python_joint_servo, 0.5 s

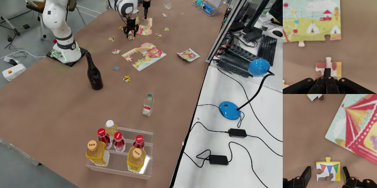R joints 37 27 21 -127 -17 151 -69, 272 -61 21, -1 -1 -100, 63 77 -1, 66. L joints -28 7 -10 -167 20 176 103, 250 304 14, 2 -1 -100, -37 93 -2, 0. Camera 851 -1140 873, -20 53 -82, 90 44 6
right.servo_j([0.648, 0.470, 0.363, -2.221, -0.304, 2.641, -1.204])
right.gripper.move(0.066)
left.servo_j([-0.485, 0.128, -0.169, -2.912, 0.345, 3.063, 1.790])
left.gripper.move(0.000)

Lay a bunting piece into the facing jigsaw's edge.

right.servo_j([0.642, 0.472, 0.357, -2.225, -0.303, 2.655, -1.230])
left.servo_j([-0.480, 0.152, -0.166, -2.919, 0.345, 3.073, 1.795])
